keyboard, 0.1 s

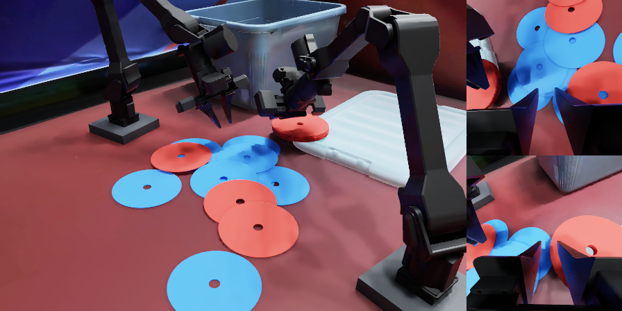R 115 416 950, -39 73 56, 90 16 41, 26. L -24 412 908, 38 87 -30, -88 23 -42, 26. Camera 499, 0 49 87, 100 0 0

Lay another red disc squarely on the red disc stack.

R> a27 f1 s9 q1 x1 L> a26 f2 s10 j1 x1
